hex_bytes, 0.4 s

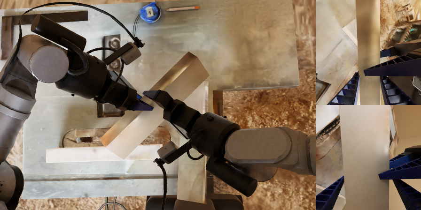R -83 731 77, -73 58 34, -42 -79 44, 102. L -106 710 81, 63 75 -20, 55 -61 -57, 39. Camera 873, -11 99 11, 99 11 0

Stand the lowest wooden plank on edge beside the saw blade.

7FE8065208147CB8A40007F37F97FD8067FA805C87
